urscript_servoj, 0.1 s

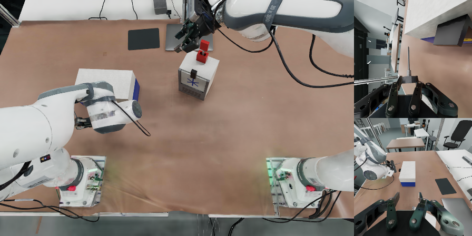R joints 6 11 40 -106 40 142 -70, 462 40 391, 0 71 -70, 100 -3 -3, 58. L joints 24 -14 -76 -160 22 105 -73, 208 499 158, -3 88 -47, 17 -46 -87, 40. Camera -16 32 933, 31 2 -95, 0 -100 -2
servoj([0.1031, 0.1924, 0.7017, -1.8541, 0.7004, 2.4787, -1.2296]) # right
rq_move(79) # right
servoj([0.4151, -0.2511, -1.3190, -2.7946, 0.3924, 1.8354, -1.2765]) # left
rq_move(133) # left

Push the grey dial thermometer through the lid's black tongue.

rq_move(81) # right
servoj([0.2786, -0.2719, -1.3299, -2.8379, 0.3183, 1.9692, -1.2928]) # left
rq_move(253) # left
